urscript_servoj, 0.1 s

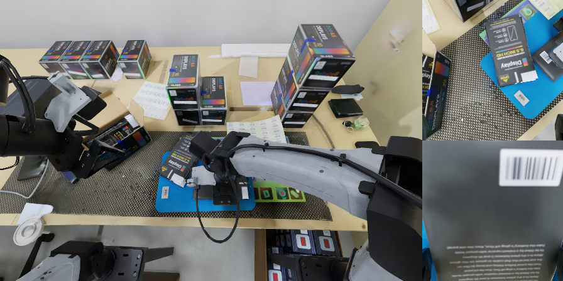R joints 54 116 79 -51 0 -40, 222 -6 17, 2 3 -100, 100 7 2, 97. L joints 0 63 76 -75 20 32, 234 252 263, 44 -34 -83, -61 -80 0, 97. Camera 61 11 560, 52 4 -85, 4 -100 -2
servoj([0.9353, 2.0175, 1.3831, -0.8973, -0.0024, -0.6999]) # right
rq_move(2) # right
servoj([-0.0052, 1.0946, 1.3254, -1.3092, 0.3474, 0.5613]) # left
rq_move(2) # left

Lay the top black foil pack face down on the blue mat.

servoj([0.9360, 1.9967, 1.4243, -0.9944, -0.0051, -0.6927]) # right
rq_move(0) # right
rq_move(0) # left
